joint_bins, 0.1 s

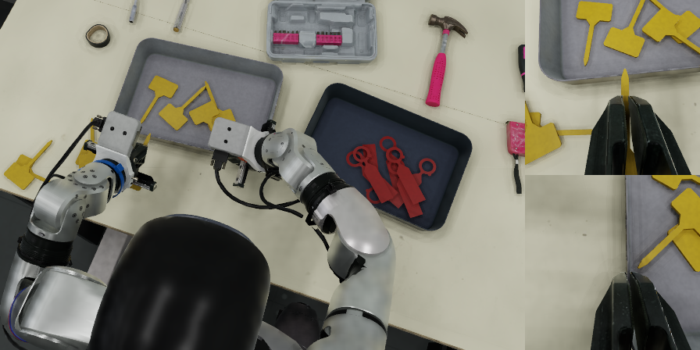R joints -69 -12 74 42 28 18 40, 305 85 37, 5 64 -77, 99 5 11, 3. L joints 1 30 13 -34 -45 74 11, 261 218 74, 69 -4 -72, -6 -100 0, 5. Camera 15 -63 925, 29 9 -95, 30 -95 0

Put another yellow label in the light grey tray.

128 128 128 128 128 128 128 0 117 129 127 137 128 131 128 0
